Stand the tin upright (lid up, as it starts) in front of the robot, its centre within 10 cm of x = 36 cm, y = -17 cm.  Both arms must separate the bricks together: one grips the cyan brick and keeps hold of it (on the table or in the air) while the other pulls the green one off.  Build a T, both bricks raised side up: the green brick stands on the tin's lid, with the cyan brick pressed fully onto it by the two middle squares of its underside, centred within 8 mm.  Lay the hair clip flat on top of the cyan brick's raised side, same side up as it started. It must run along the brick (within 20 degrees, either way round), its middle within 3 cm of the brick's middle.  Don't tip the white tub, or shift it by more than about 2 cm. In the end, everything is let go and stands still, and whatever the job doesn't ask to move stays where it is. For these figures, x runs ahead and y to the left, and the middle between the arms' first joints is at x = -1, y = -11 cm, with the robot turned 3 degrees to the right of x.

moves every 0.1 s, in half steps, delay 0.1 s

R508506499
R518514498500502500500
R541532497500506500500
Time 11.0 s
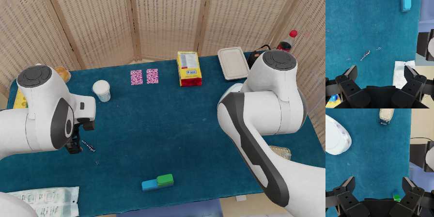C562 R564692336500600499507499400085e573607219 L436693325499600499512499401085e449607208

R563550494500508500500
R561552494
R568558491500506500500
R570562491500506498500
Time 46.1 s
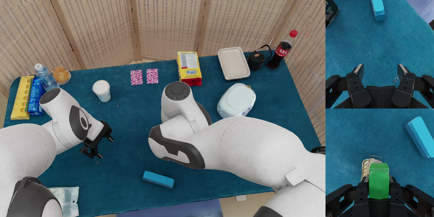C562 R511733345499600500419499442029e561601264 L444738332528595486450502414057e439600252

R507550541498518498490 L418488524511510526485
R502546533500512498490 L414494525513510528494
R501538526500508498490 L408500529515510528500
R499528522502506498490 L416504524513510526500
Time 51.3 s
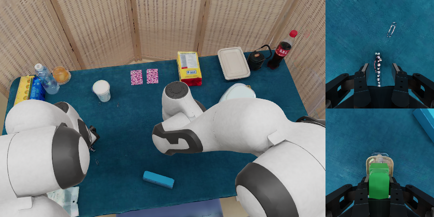C562 R512744349500600500415500448029e558603277 L421763341502600499438500422042e443608280

R499508504 L490528519
R502506502 L490524517
R502506502 L492520517
R502506502 L492518517
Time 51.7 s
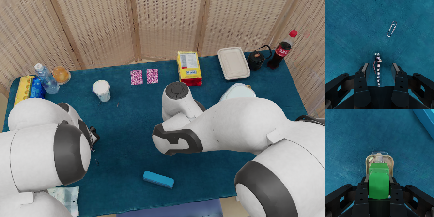C562 R512745350499600500414500448029e558604277 L421765341501600499438500422042e443609282

R502506500 L492516519
R502506500 L492516517
R502506500 L492516515
R502506500 L495514509
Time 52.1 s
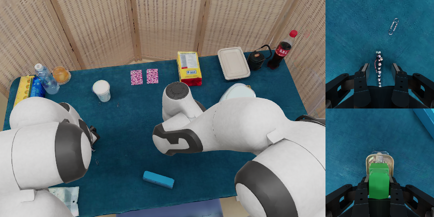C562 R512745350499600501414500449029e558604278 L420766342501600500437500422042e443610283

R502506500 L497508506
R502506500
R502506500
R502506500
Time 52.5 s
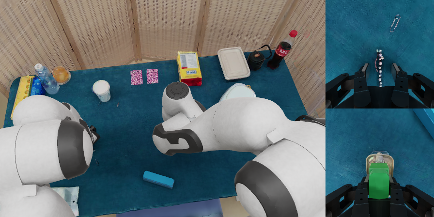C562 R512745350499600501414500449029e558604278 L420767343500600500437500422042e443611284

R502506500
R500502500
R500500500
R500500500498500500533 L500502502500500502460
R500500500498500500533 L500502502500500502460
R500500500500500500533 L500500500500500500463
R500500500500500500524 L500500500500500500472
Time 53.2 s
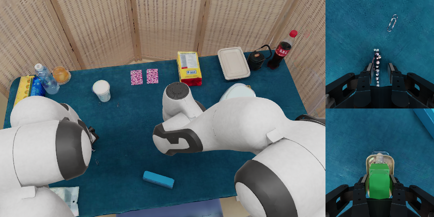C562 R512746350499600500414499449047e558604278 L418766341501600500439500421018e443610284

R498496500500500500515 L504498501500502500482
R498492500500500500506 L506498501500502500489
R498492500 L506498499500500500489
R498492500 L504498497500500500489
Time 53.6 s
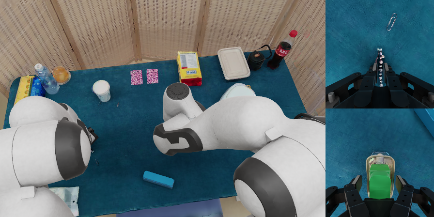C562 R512746350499600500414499449062e558604278 L418766342501600500438500421011e442610283

R498492500 L504498497
R498478500 L504486497
R498466500 L504476497
R498428500 L504454497
R499394496 L504430497
R493372475498490498500 L507408493
R486362454498480498500 L511394489
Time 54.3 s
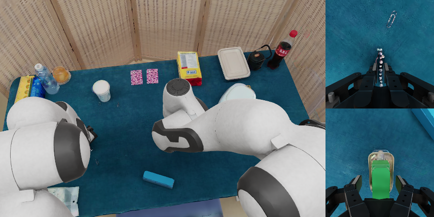C562 R512737351500600501414500449062e560602271 L417761344499600501437500422011e442608280

R477402425498466498500 L514408484
R472444404498458500500 L515426478
R479480411498464500500 L516452472
R484504405496462499500 L516472470
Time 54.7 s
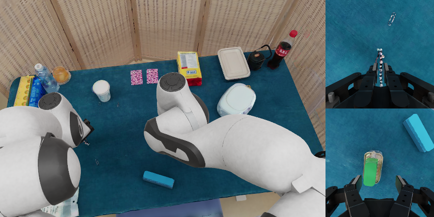C562 R508725344500600502422501438062e562600259 L417752345500600502437501422011e441605271

R484510405496460499500 L514482470
R486508420498466500500 L514488472
R482508417500464502500 L511488473
R481508413500460502500 L511486475
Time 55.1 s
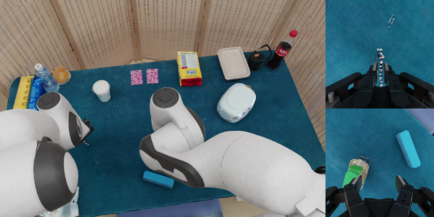C562 R504727331501600500435501424062e563600252 L417750344500600501438501422011e441604268

R483506425500464502500 L511486479
R482510421502464502500 L508488487
R480516419502460502500 L505492493
R483516427502464502500 L502496496
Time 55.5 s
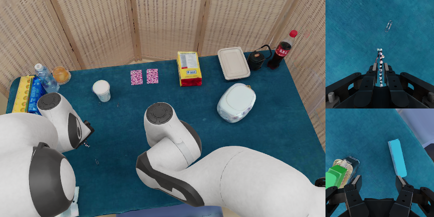C562 R500730320501600500450500413062e564600248 L419749342501600500438501421011e441603266

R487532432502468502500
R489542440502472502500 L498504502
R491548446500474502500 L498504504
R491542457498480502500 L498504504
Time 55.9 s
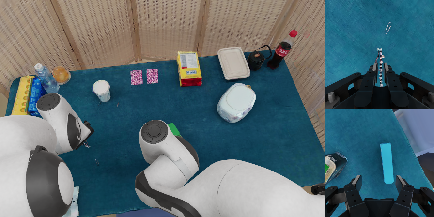C562 R498734312501600501462501408062e564600247 L419748341501600500438501421011e440602264

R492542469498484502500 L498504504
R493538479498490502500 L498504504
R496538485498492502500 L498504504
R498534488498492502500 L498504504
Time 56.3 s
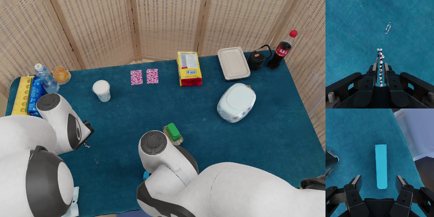C562 R497740308500600501467501405062e562600250 L419748341501600500438501421011e440602264

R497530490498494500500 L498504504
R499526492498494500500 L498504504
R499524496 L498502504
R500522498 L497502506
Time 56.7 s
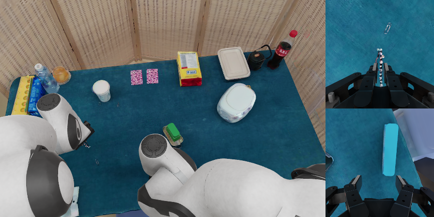C562 R496743307500600500469500405062e560600253 L419749341501600500438500421011e441603265

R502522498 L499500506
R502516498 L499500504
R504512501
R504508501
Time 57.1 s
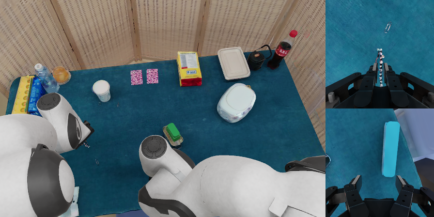C562 R496746306500600500470500405062e558600256 L418749341501600500438500421011e441603265

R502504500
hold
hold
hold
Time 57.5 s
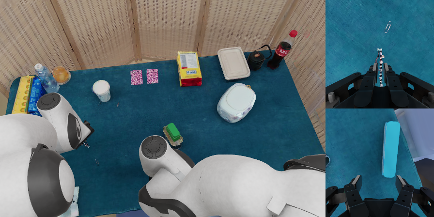C562 R496746306500600500470500405062e558600256 L418749341501600500438500421011e441603265

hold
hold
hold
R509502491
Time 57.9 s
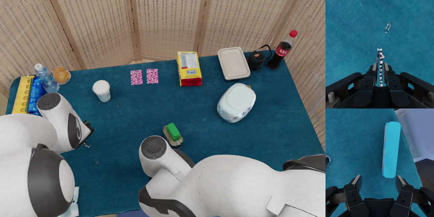C562 R496746307500600500470500404062e558600256 L419749342501600500438500421011e441603265

R518504482500502500500
R539506463500506500500
R553506444500508500500
R551500446502508500500
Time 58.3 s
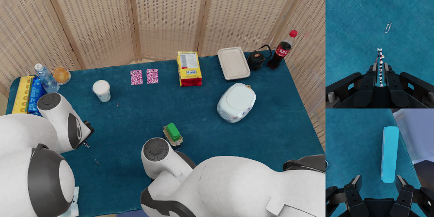C562 R500749303501600499468499405062e558600255 L419749342501600500438500421011e441603265

R542518453
R533532466504502502500
R523536475
R512542481
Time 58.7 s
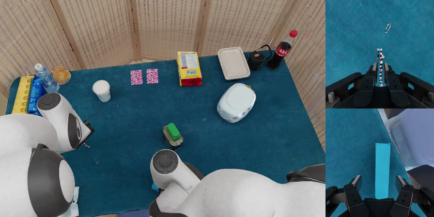C562 R506753298501600501467501406062e558600254 L419749342501600500438500421011e441603265

R502544488
R497542494
R497536496
R496532498
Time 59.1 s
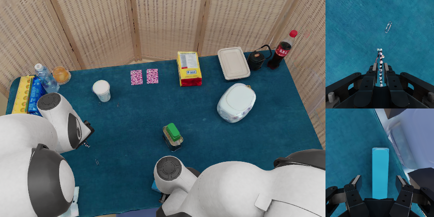C562 R507758296501600501467501406062e555601260 L419749342501600500438500421011e441603265

R494526499
R494522501
R492520503
R493518505
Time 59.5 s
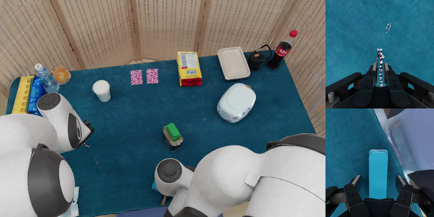C562 R508761295501600501467501406062e553602267 L419749342501600500438500421011e441603265

R495520509
R495518509
R493514507
R491508505
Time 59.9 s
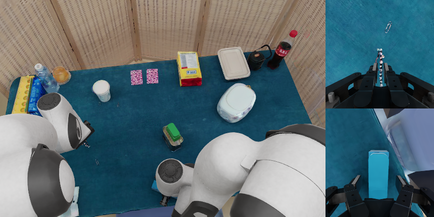C562 R508764296500600500466500406062e552603272 L419749342501600500438500421011e441603265

R491504507500502500460
R491502507500502500460
R493500509502502500460
R495500507500502498460
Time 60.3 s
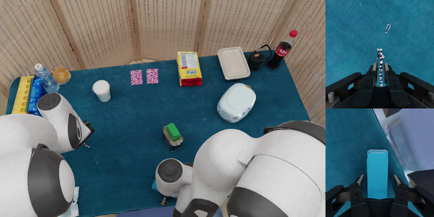C562 R507764296500600500466500406039e551604274 L419749342501600500438500421011e441603265

R498500504500500498461
R500500502500500498470
R502502500500500498471
R504502501500500498471
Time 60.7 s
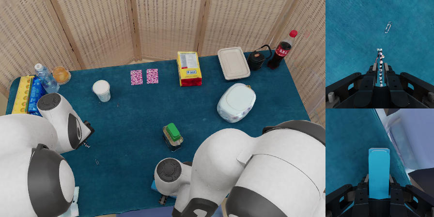C562 R506764296499600500466500406029e551604274 L419749342501600500438500421011e441603265

hold
hold
hold
hold
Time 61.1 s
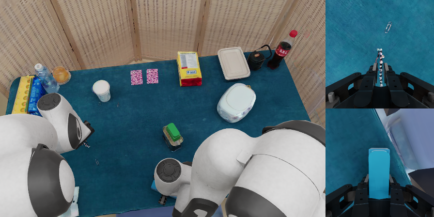C562 R506764296500600501466500406029e551604274 L419749342501600500438500421011e441603265

hold
hold
hold
hold
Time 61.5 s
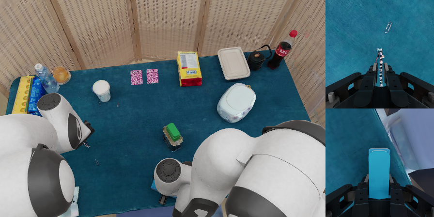C562 R506764296500600501466501406029e551604273 L419749342501600500438500421011e441603265

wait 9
R504488499
R504474499
R504432501
R506394503
R507350511508496503490e617478249
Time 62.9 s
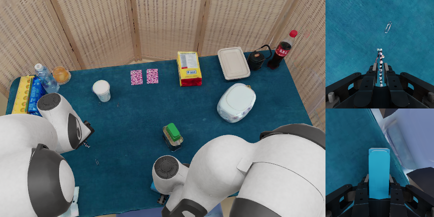C562 R506762295502600496463497407029e554603265 L419749342501600500438500421011e441603265

R502316514509496505490e648496225
R498346514513494508490
R507352537515504508490
R517364557513512506490
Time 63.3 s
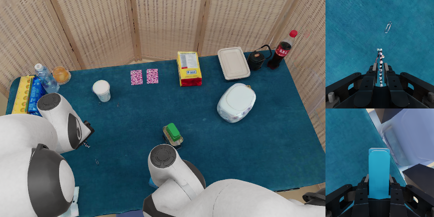C562 R505741297503600497462498407029e566601241 L419749342501600500438500421011e441603265

R521390575509522505490
R519412591507528505490
R520434599506530503490
R515460574504524501490
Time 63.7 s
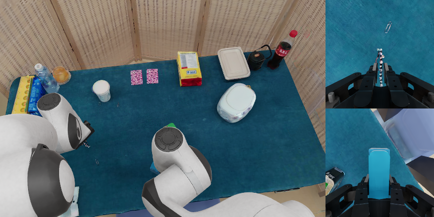C562 R507726308500600499451499413029e572603230 L419749342501600500438500421011e441603265

R512474576504524501490
R508486582504528501490
R508490592504532501490
R507494602502534500490
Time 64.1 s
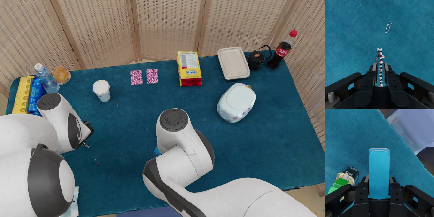C562 R510723318500600499439500421029e568602233 L419749342501600500438500421011e441603265

R504498609502536500490
R502500611502536502490
R498502611504534502490
R496504606504532502490
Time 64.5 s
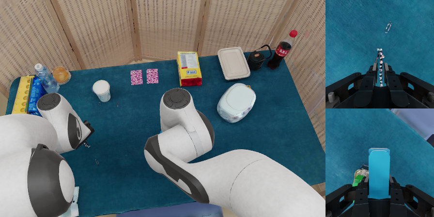C562 R512722333501600499426500433029e563601244 L419749342501600500438500421011e441603265

R494504594504528502490
R491504573504522502490
R488514559506516503490
R488520545506512503490
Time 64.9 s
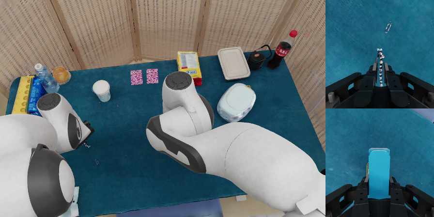C562 R513723343501600498417500444029e561600255 L419749342501600500438500421011e441603265

R489522537506508503490
R490522531506506503490
R490516529508506503490
R491512527508504503490
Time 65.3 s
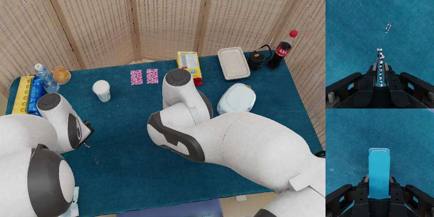C562 R513727347501600497415500448029e560600261 L419749342501600500438500421011e441603265

R491512523508502503490
R490512519508500503490
R490514515508500503490
R490508513508500503490
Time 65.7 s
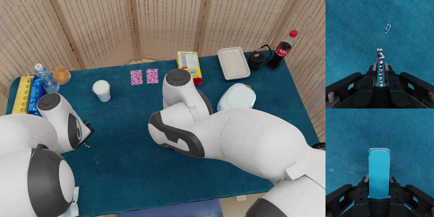C562 R513729348501600497414500449029e560601264 L419749342501600500438500421011e441603265

R490504513508500503490
R490498513508500503490
R490496513508498503490
R491494511508498503490
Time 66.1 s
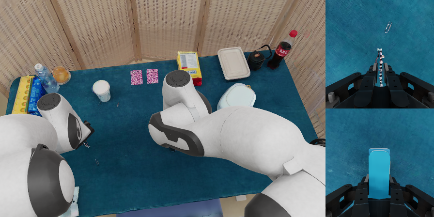C562 R513731348501600497414500449029e560601265 L419749342501600500438500421011e441603265

R491494511508498503490
R493494509506498503490
R498496504
hold
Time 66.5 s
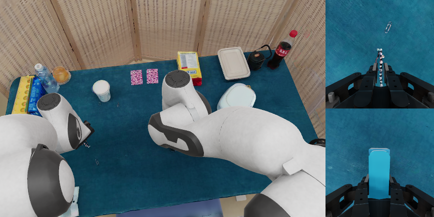C562 R512730350500600500414500449029e560601265 L419749342501600500438500421011e441603265

hold
hold
hold
hold
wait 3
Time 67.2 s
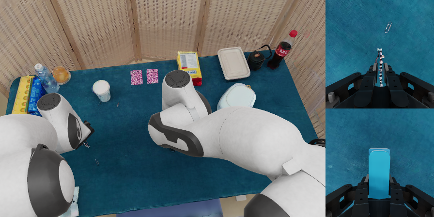C562 R512730350500600500414500448029e560601265 L419749342501600500438500421011e441603265

hold
hold
hold
hold
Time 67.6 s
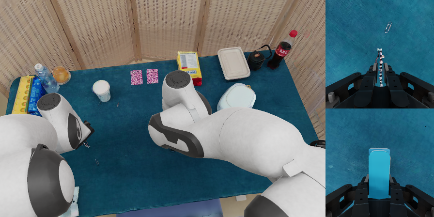C562 R512730349500600500415500448029e560601264 L419749342501600500438500421011e441603265

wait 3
R498506502
R498510502
R498516502
R498520502
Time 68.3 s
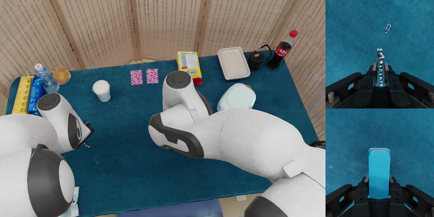C562 R512730349500600500414500448029e560601264 L419749342501600500438500421011e441603265

R498522502
R498524504
R496522503
R495518505
